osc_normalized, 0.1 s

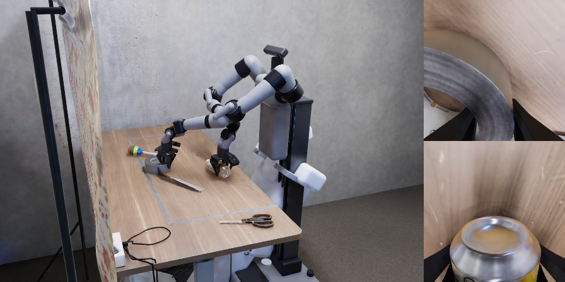R 277 40 25, 1 1 -100, 97 22 1, 63. L 522 -123 32, 6 -5 -100, -70 71 -8, 34. Camera 919 1635 818, -32 -88 -34, -94 34 0

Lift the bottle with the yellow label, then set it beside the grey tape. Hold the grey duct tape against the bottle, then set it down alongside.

[0.000, 0.000, 0.000, 0.000, 0.000, 0.000, 0.49, 0.000, 0.000, 0.000, 0.000, 0.000, 0.000, 1.00]
